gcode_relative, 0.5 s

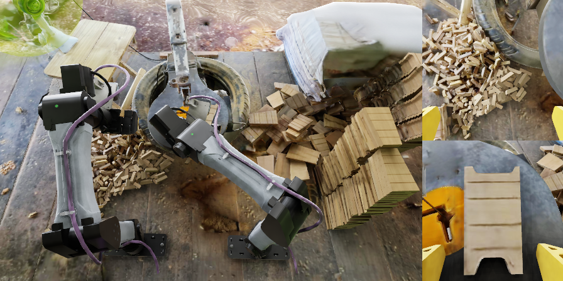R 308 -1 269, 74 -17 -65, -21 -98 1, 78. L 278 239 320, 47 -2 -88, -4 -100 1, 93. Camera -121 -29 928, 50 -1 -87, 2 -100 2

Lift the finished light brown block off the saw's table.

T1 G91 G1 X-0.2 Y0.3 Z-14.1 A0.0 B0.0 C0.0 S77.7
